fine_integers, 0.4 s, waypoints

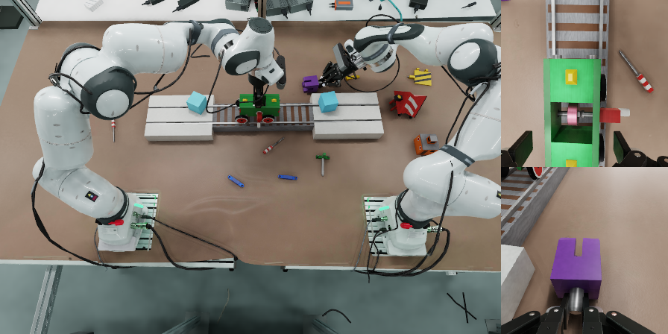R 600 -273 22, -13 69 -71, 98 18 -1, 17. L 423 11 171, -2 1 -100, -100 -2 2, 88. Camera -248 14 1157, 36 2 -93, 1 -100 -2
59967,-27347,2156,-15806,-18850,-6465,1694,42323,1141,17095,22393,-21991,-311,8760

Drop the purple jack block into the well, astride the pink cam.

59981,-27354,2161,-15800,-18863,-6479,3,42625,521,16512,22194,-21832,-488,8760
